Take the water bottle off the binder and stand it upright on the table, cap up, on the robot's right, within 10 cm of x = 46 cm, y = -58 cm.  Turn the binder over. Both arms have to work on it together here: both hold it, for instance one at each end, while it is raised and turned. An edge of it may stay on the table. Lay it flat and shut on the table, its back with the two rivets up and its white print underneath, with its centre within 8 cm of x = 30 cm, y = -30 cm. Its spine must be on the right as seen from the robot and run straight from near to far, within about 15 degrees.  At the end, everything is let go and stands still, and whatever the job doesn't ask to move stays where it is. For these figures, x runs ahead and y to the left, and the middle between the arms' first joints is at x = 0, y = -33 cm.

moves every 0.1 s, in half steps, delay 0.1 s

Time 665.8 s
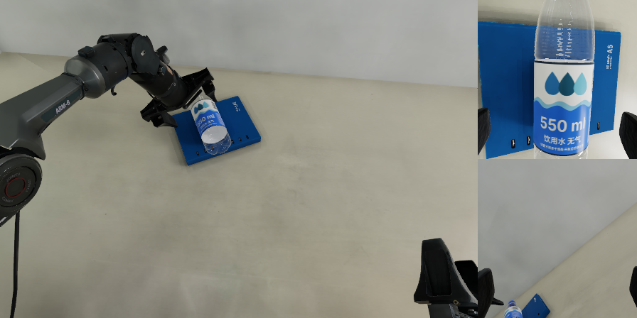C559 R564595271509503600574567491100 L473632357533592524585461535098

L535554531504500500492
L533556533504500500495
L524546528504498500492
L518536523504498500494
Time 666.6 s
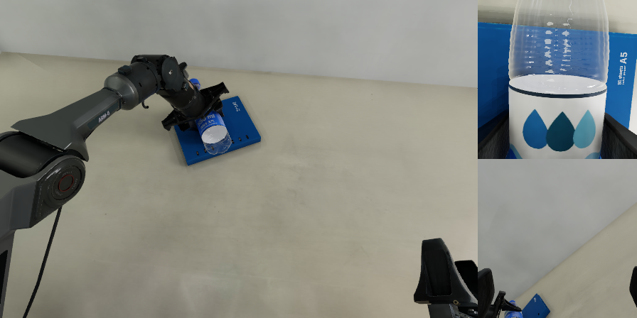C559 R564595271509503600574567491100 L480646362533592523585461536061

L497498508504500500460
L499498508504500500460
L499498508504500500460
L499490506
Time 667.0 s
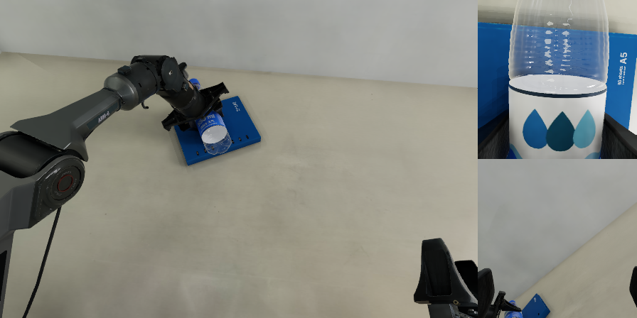C559 R564595271509503600574567491100 L480646362533592523585461536060

L499482506508500499490
L499474506510500499490
L499466506510502499490
L497460506512504499490
L497454508514504499490
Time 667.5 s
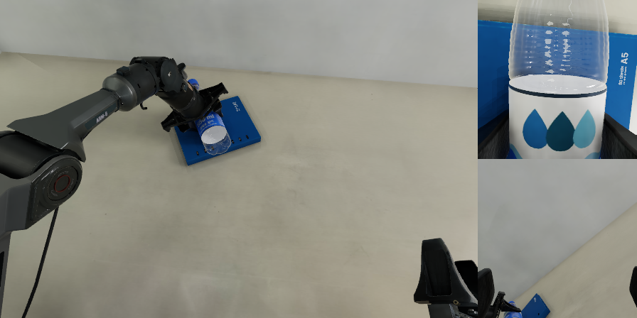C559 R564595271509503600574567491100 L479646361533592524584461537060

L499446510516504499490
L501438514518502496490
L501428516520502496490
L504418520524502496490
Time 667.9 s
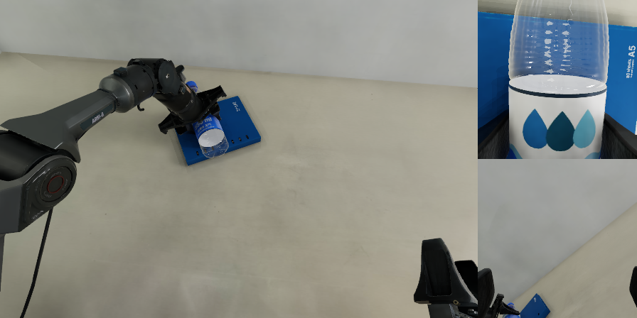C559 R564595271509503600574567491100 L478645359532592523585462536060

L508392521536506493490
L514368525547510492490
L546364542566518492490
L575370560578526493490
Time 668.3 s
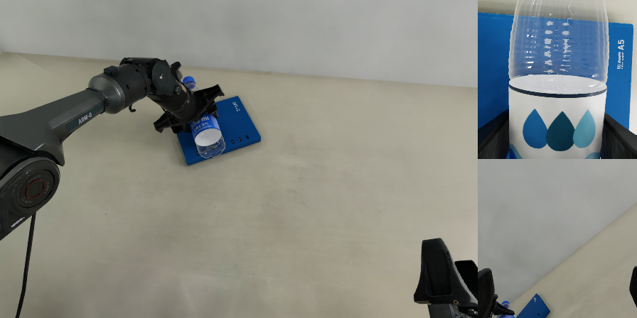C559 R564595271509503600574567491100 L477639357532590529587460529060

L606384569586532493490
L620392566588534493490
L629394557590534492490
L635398549590532492490
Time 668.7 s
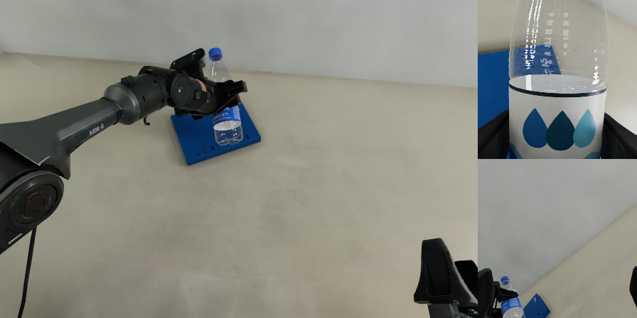C559 R564595271509503600574567491100 L492632364540576551589454498060

L639398532590532490490
L646392520591534486490
L654386499591534482490
L661384482593534480490
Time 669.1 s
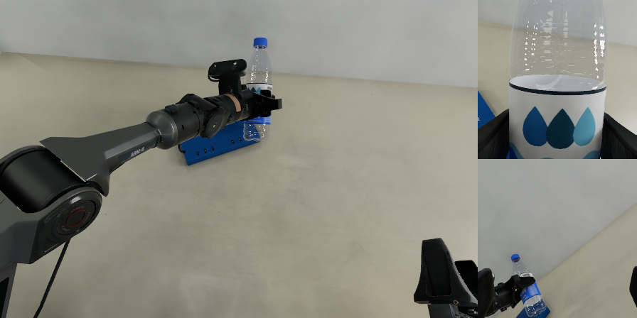C559 R564595271509503600574567491100 L513631366552554566585462464060

L659398458588532478490
L654400443584532475490
L640404428582530473490
L631408417580530471490
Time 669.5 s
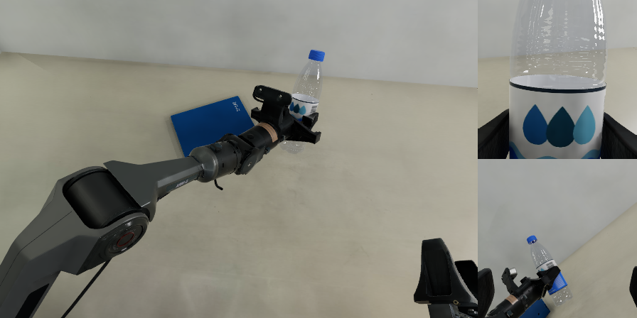C559 R564595271509503600574567491100 L537632357568529568573477436060

L613434410572526470490
L596458407562524471490
L566474426546516476490
L543490442533512481490
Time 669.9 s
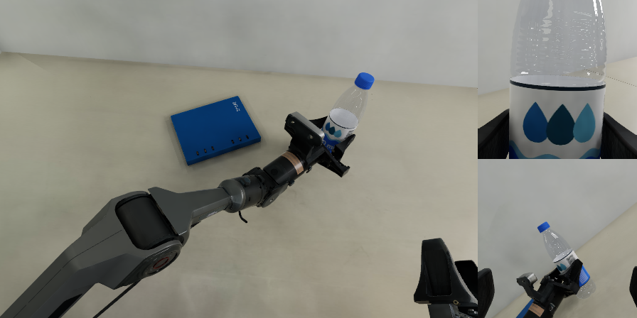C559 R564595271509503600574567491100 L554630344579500561561494421060

L527502460521508486490
L520514470513506491490
L516528475508506495490
L512540477504506498490
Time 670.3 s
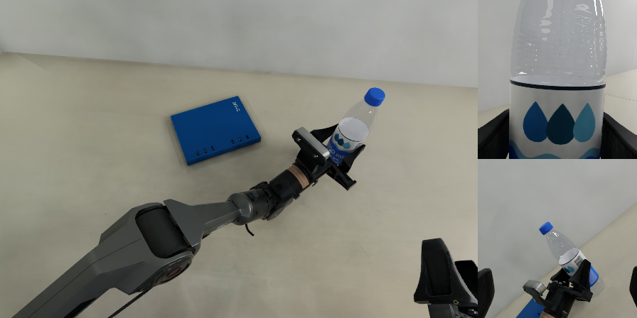C559 R564595271509503600574567491100 L558630340580487558559499419060

L510538479
L510536481
L511536483497504506490
L511536483497504506490
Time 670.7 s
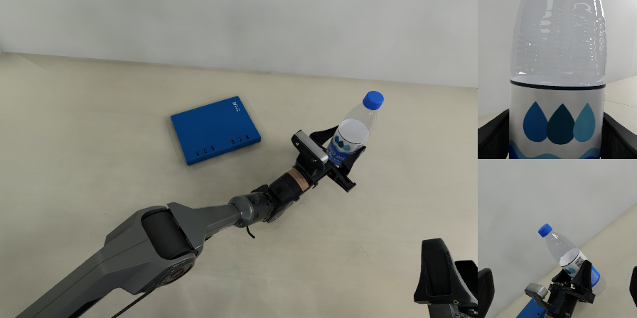C559 R564595271509503600574567491100 L558630339580482558558499419060

L511536483497504506490
L511536483497504506490
L511536483497504508490
L511536483497504508490
